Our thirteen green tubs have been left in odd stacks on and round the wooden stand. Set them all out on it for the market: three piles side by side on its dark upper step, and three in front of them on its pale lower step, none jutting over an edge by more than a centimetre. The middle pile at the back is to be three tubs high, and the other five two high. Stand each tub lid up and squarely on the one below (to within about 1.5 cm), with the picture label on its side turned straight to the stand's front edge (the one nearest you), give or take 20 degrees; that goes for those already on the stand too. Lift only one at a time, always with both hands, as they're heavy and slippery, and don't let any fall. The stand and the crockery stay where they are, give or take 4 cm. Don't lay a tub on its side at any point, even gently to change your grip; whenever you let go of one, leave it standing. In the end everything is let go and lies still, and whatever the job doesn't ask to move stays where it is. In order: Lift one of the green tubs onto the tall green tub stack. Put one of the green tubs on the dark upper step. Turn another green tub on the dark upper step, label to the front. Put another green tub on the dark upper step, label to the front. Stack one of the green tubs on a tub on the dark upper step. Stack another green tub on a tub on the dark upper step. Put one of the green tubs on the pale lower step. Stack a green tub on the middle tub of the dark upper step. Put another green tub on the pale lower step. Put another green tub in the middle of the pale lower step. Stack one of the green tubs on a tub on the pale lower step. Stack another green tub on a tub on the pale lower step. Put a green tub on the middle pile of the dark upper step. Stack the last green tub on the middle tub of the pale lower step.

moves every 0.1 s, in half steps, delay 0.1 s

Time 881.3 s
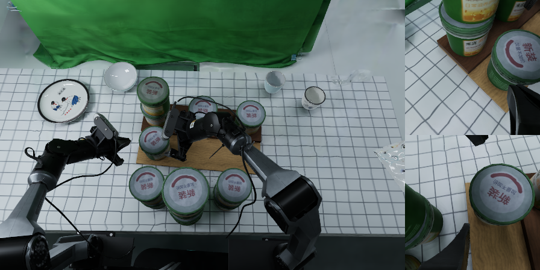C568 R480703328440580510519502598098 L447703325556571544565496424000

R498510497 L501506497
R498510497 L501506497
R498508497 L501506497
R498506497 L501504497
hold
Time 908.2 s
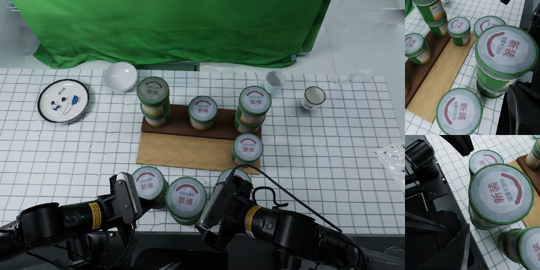C568 R508660271444577529545500589098 L478660271566570526532505405000

R471548507498500497500 L506550498
R463554509 L507556500
R459546514 L508550502
R457538518 L511542502
R462526519 L512526504
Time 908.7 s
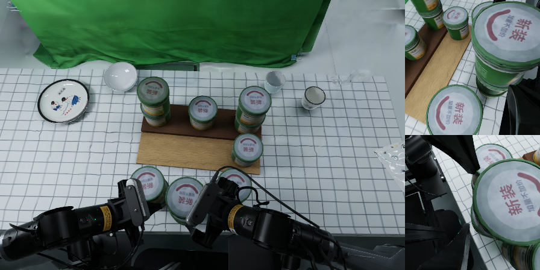C568 R500670273446580527544499590098 L479672271565571526531506405000

R469518518 L512514504
R480510510498500501491 L513504506500498496500
R488504503498500501491 L515500505
R489494498498498504460 L513494506501498494500
R484488494498498508460 L512490504
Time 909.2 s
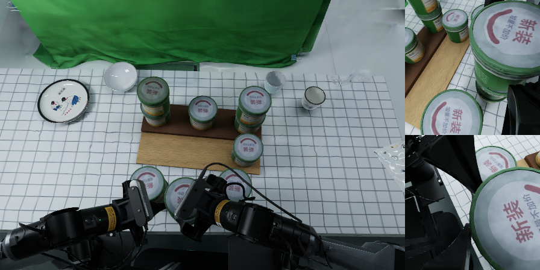C568 R497673275446579528545499589094 L481673272567569527531506405000

R483480496499498510460 L512486504500498496500
R485472498500498512490 L509482504498498494500
R483452496500498512490 L508462502498498494500
R485434495501498513490 L508444502
R488420503501496513490 L511436510500498496500
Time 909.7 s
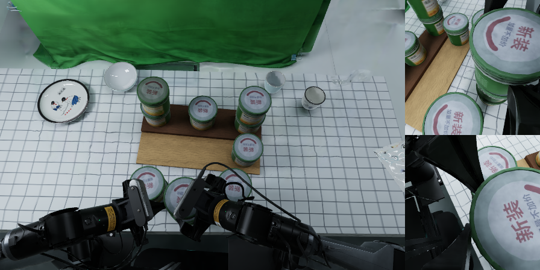C568 R496671276447580528545499589094 L481670272568568527532507405000

R490414511502496515490 L512434519501496494500
R495422536502494515490 L515442543502492496500
R496432557504494514490 L517450565503486498500
R498446575506494513490 L521464581504486500500
R499454581506492510490 L522472588506486498500
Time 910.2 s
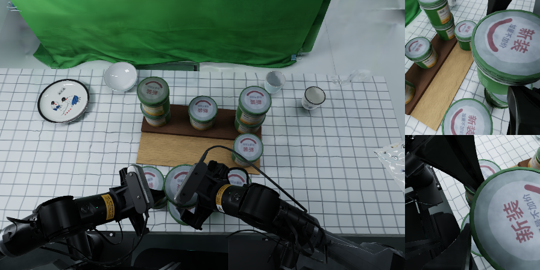C568 R497664283446580527545500589094 L482662279565569532537508407000

R500460578506492510490 L523476585506488498500
R500462578507492512490 L524478587508490497500
R501464580507494512490 L523480589507490496500
R498464579509494514490 L526482590508492495500
R496464580509494514490 L525482591508492495500
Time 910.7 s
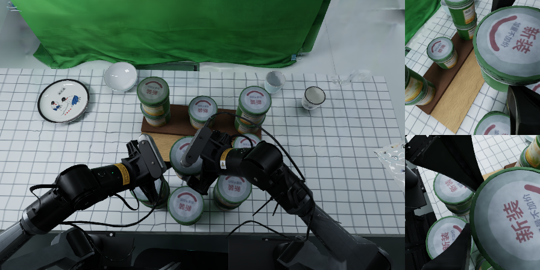C568 R500664301447581525543501590094 L485662297558572539544513411000

R498466579509494514490 L526484593508492495500
R497468578507494512490 L526484593508492495500
R497470578507494512490 L527488592510494494500
R495472579507494512490 L527488592510494494500
R496472576509494514490 L527488592510496494500
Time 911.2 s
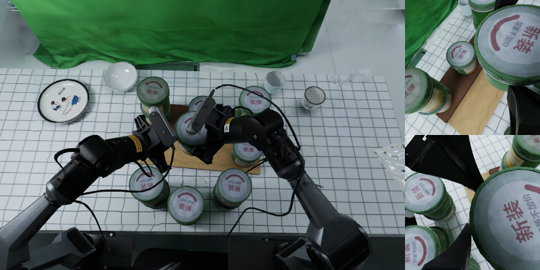C568 R502666319446581524541501591094 L487665315553572544548517414000

R494474577509494514490 L527490592510496494500
R493476575510494512490 L527492592511496491500
R492478574509494511490 L528492589511496491500
R492482574509494511490 L530496588512494493500
R493484571507494512490 L531498587512494493500
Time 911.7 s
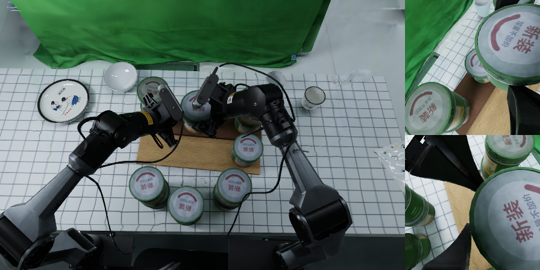C568 R505671337446581524540500592094 L490669333550572548550521416000

R491486567507494512490 L532498584514496491500
R489492564509494514490 L530504581514494491500
R486498561509494514490 L529510576514494491500
R483484537509494514490 L526496552511494491500
R478486518509494514490 L521496534511496491500
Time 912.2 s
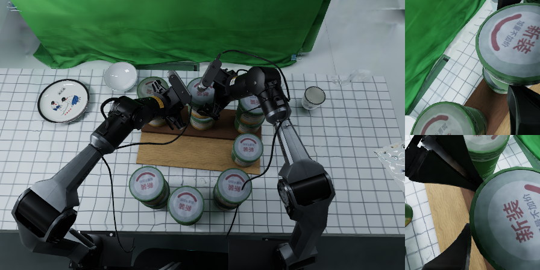C568 R508681353446581522539501592094 L493679349546572552553525419000

R475488506510494512490 L520498520510498489500
R474492500510494512490 L520502516511498488500
R473500496507496512490 L517508513510498489500
R475498494507496512490 L518506510507498489500
R474494493507496512490 L520502509507500489500
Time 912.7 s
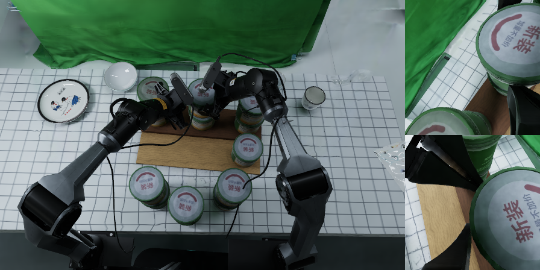C568 R508687355445581523539500592094 L493685350545571554554526420000

R479490492505496508490 L517496508505500490500
R482488495503496508490 L514492508506500491500
R492494498502498506490 L510496505501498494500
R501502502499500503490 L504504502498498497500
R501500502499500503514 L497504499
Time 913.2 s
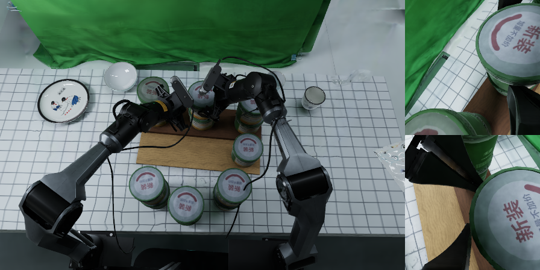C568 R508690355445580523539500592094 L493688351546570554554527420000

R504500502499500503506 L492504498
R518492495500500504505 L483498496
R532480487502500506500 L479488492
R547460480504500510500 L480464494
R552436477507500512500 L482446495
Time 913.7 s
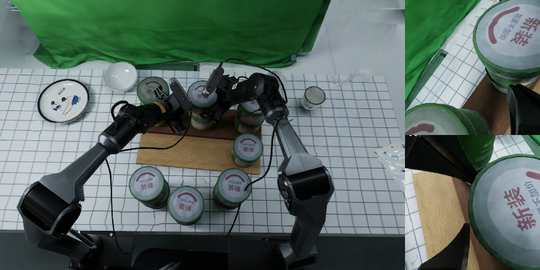C568 R512691354445580523540501592098 L491688350546571554553526420000

R545420474508498516500 L484432494
R537414472506498517500 L484422494
R520436475504496514500 L485442495
R509460480501496509500 L489466498
R501476483500496504500 L492484498
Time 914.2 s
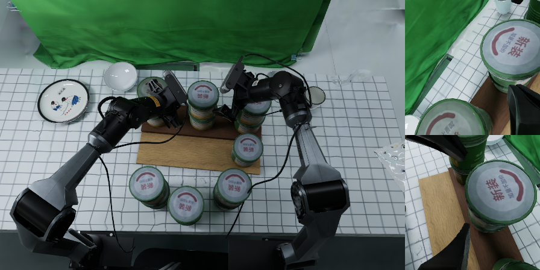C568 R519680353439575527541500591098 L489678349547570553553526419000

R499480487 L493490500
R499480487 L494488502
R500480488 L494488502
R501482490 L496490500
R501488494 L496492500
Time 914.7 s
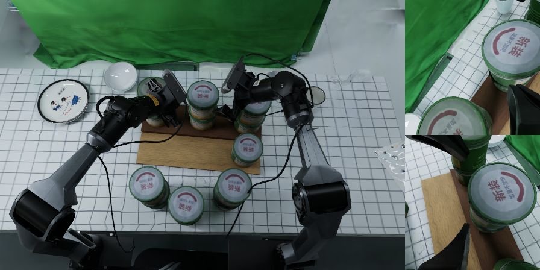C568 R519678351438574526540501592098 L489677349547571553554525420000

R499492498 L497494499
hold
hold
hold
hold
R492494484502494496460 L492500479497498502540
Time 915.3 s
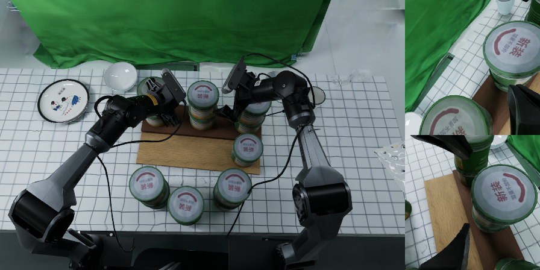C568 R519678351438574526539501592098 L488677349547570554554525420000

R484492467505488492460 L483498459492496503540
R475490449505484490460 L472500437489496505540
R468494438505480485460 L467506422486496504540
R469500437502478485460 L470508419486496504540
R468506435500480486466 L469510418485494502538
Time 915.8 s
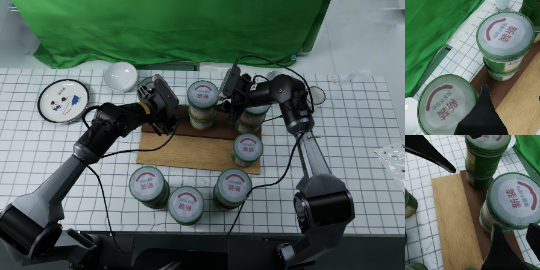C568 R514673343439576523530495595018 L482674338544573552558521421077

R465510434497480488481 L466510417485494502522
R463512434495482489500 L464512414484494501508
R474512452495488492500 L475512438488496500500
R474516452494488494500 L476514440488496500500
R468518447492488495500 L473516432488494500500
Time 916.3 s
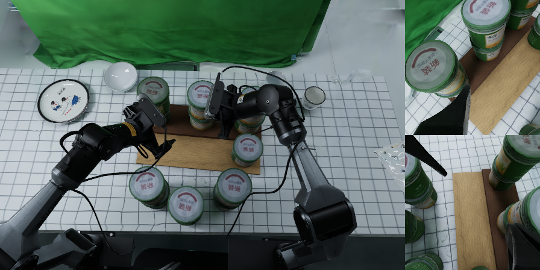C568 R508673332440578516518494598000 L476673324543577548561515422098

R462520436491486494500 L467516419486492500500
R472516452492490495500 L475514438488494500500
R472518452492490495500 L473516439488496500500
R468522447492488495500 L472520433488496500500
R460524437490486495500 L466524420486496500500
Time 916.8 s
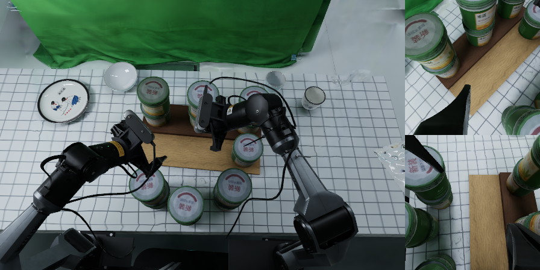C568 R501674322440580508509497600000 L470674310542579545566508425098

R470520453492488495500 L476520440488496500500
R470522453494488494500 L474524441489498502500
R467528445494484494500 L471528436491500501500
R462530436494482494500 L465532425489500502500
R473526453497486495500 L472526442492500503500
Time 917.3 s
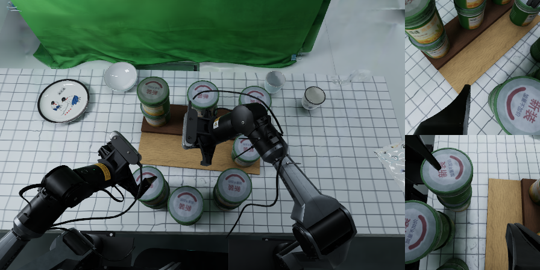C568 R493677310441581497497501600000 L464676296542580541568502426098

R475524461501488497500 L475528449493502504500
R477522467503488498500 L477528456493504504500
R477522467505486497500 L478530457493506504500
R479522471505486497500 L483528461493506504500
R483520477503488498500 L489526467493506504500
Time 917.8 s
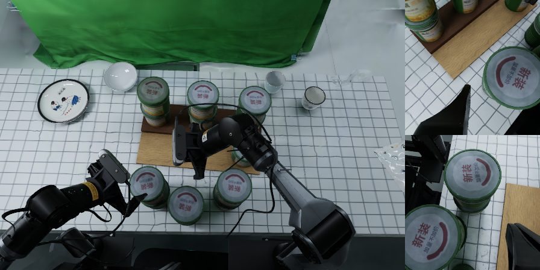C568 R488680302442581492488501599000 L458679287542582539567501426098

R489518486502492496500 L493522474495506503500
R491516489502494496500 L494520480495504503500
R491516489502494496500 L495520482495504503500
R491518489503494498500 L494520480496504505500
R491520489505494497500 L493520481496504505500
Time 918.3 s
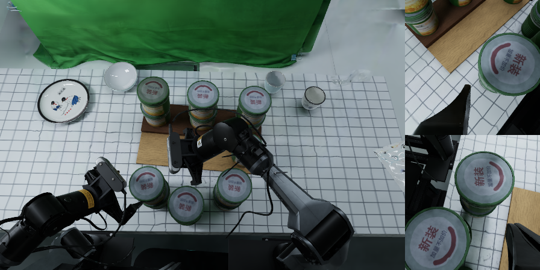C568 R486680299443582489482500598000 L457681283543583537565500424098

R491522489505494497500 L491520482496504505500
R495518492502494496500 L493518488498504504500
R498514497 L495516492498504504500
R499514498 L498516494498504504500
R499512498 L500514496
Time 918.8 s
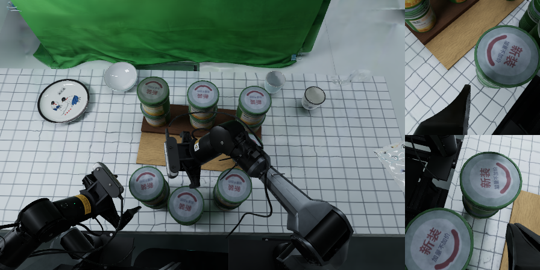C568 R485682298443582489479499598000 L456682281543582537565500424098

R499512498 L500512496
R499514498 L501512497
R500512500 L501510497
R501510502 L501506497
R499508503
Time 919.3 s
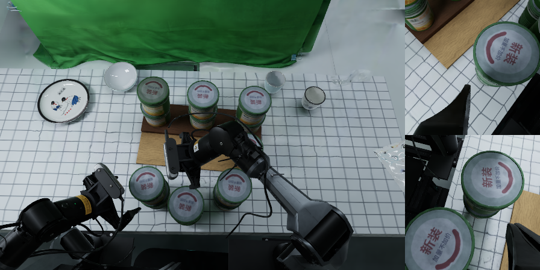C568 R485682297444582489479499598000 L456683281543583536564500423098

R498506501
R498506501
hold
hold
hold
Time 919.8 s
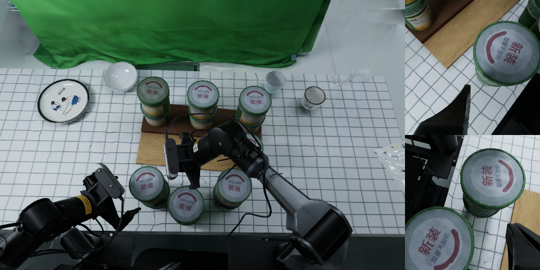C568 R485683298445583489479499598000 L456683281543583536564500423098

hold
R497516499 L506518506
R493532497501498497500 L514536510499498503500
R488550496502498496500 L525548520
R487560494501498494500 L532550527
R486556497 L536542534
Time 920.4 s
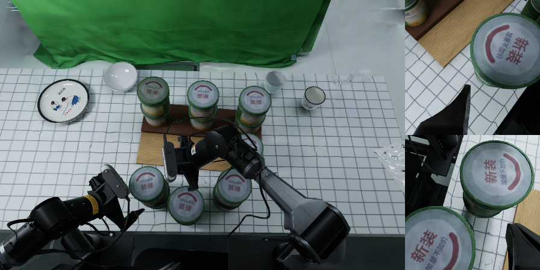C568 R484690297447584488478499598000 L458690282541585534564500423098

R486550497502498496500 L540532536
R486532497 L536522534
R487518494503500498500 L532514532
R487506494 L521506522502498496491
R486500492 L514500515502500496491
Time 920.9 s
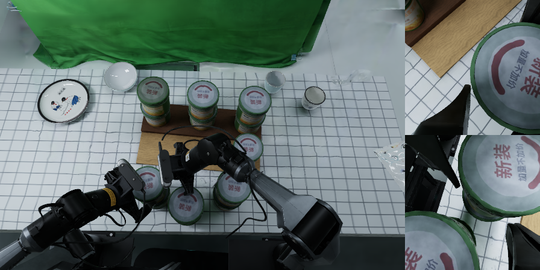C568 R481697296448585489476498597000 L464695287541585534564500423097

R486494492498500501500 L513488513504500495460
R485488491498500504500 L517480515506500491460
R485478495499500506500 L521474518507498489460
R486472497500500507500 L522468519510498486490
R485454495500500507500 L521450518510498486490
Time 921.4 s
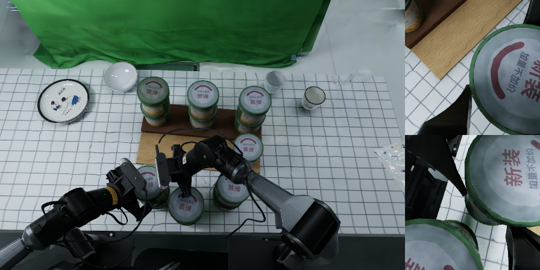C568 R480698295449585489476498597000 L464696287541585534564500423094

R484436494500500507500 L519432519510498486490
R483426499501500509500 L516420525510500486490
R485426502503498508500 L516412533512500485490
R486432516506496510500 L516420547515506486490
R487440527508494509500 L517428560515510486490
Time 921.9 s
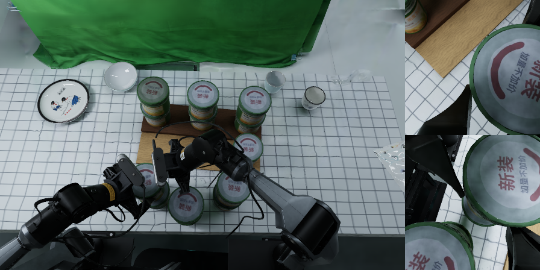C568 R479689297448585490475495597000 L463689289540586533564500423094

R486454542511494510500 L516440577516514488490
R485462552515492512500 L512450587514518489490
R482472561519492512500 L511462595515522490490
R480478565522490512500 L509474601515524490490
R478478544517492513500 L512474578515518490490
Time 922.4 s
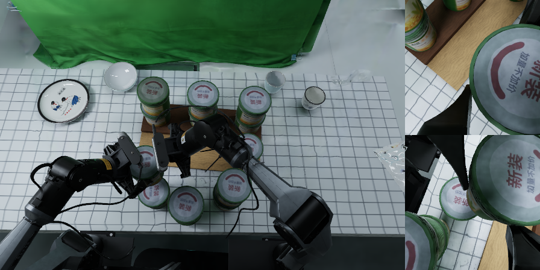C568 R479687308447585496472488595000 L463687301543586527555499416094

R476488544517494513500 L510486576515516490490
R474498549519494514500 L510498579512516490490
R472502553520494513500 L509502582512516490490
R472512553520494513500 L509514582514514491490
R469518553519494512500 L510522579514514491490
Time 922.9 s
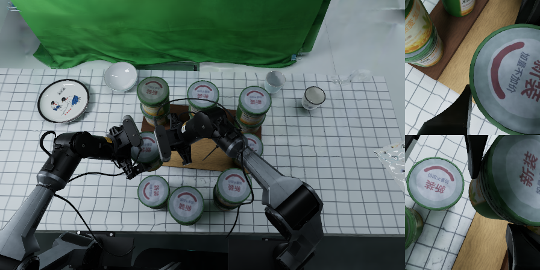C568 R478694320447585502467477591000 L461694315547586520542498409094

R470520550517494513500 L509524575514514491490
R470526545517496513500 L511532569514514491490
R469530541516496514500 L513536565514512491490
R470528531512498511500 L514534552512508493490
R473524522507498512500 L516530540509504492490
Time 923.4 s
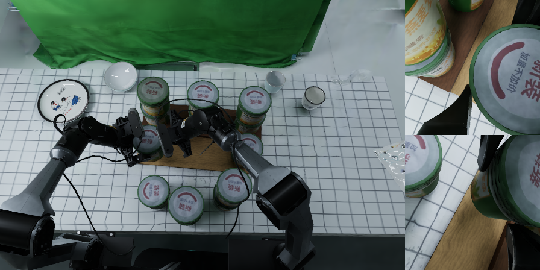C568 R477705328447584507463469588000 L460706325549585517533500406094

R473516510505500511500 L518522529509500492490
R474512504503500512500 L518516522509498492490
R474506500503500512500 L518512517507498493490
R475502497502500511500 L519508514506498491490
R478498495501500509500 L516502511505498492490
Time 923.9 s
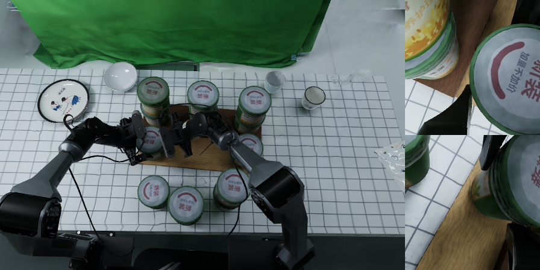C568 R477715331446584509462467586000 L460716328549585517531501405094

R480494494498502508500 L515498509503498493490
R486494497497502507500 L509498506501498494490
R496500500498504504500 L505502504499498498490
R502500503 L503502505499496498514
R509500506 L503502505499496498505
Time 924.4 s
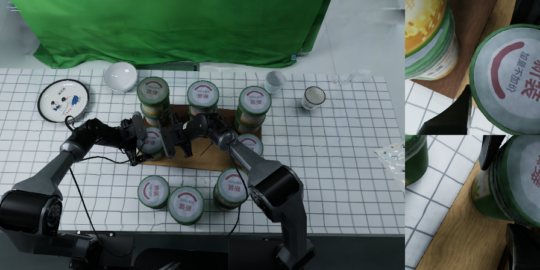C568 R477717331445583509463467587000 L460716328550585517531501405094

R518492505498502501500 L487494499
R523484507 L470484493
R522464505498502497500 L455466488
R518444503497502495500 L446450482
R515422502498502494500 L451436479
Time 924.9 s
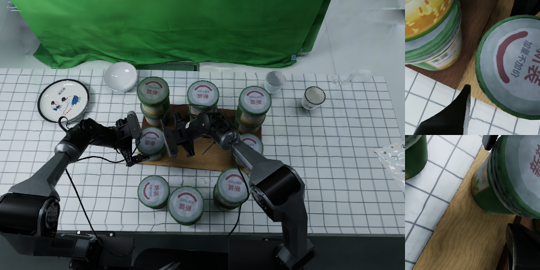C568 R480716332447585508462468587000 L454714327550585518534500406098

R515410502498502494500 L458426482
R513430501 L475444490
R512454500 L485466495
R509474499 L494484499
R506480501 L496488500
